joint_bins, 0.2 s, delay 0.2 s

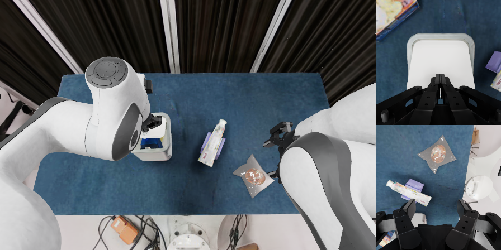R joints 2 -38 0 -151 13 113 38, 343 -194 308, -1 20 -98, -100 -7 -1, 66. L joints 8 -16 -20 -145 -5 134 -58, 441 159 234, 8 1 -100, 9 -100 0, 1. Camera 204 10 864, 37 2 -93, 5 -100 0

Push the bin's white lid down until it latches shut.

128 128 128 128 128 128 128 199 129 132 127 125 129 134 127 1
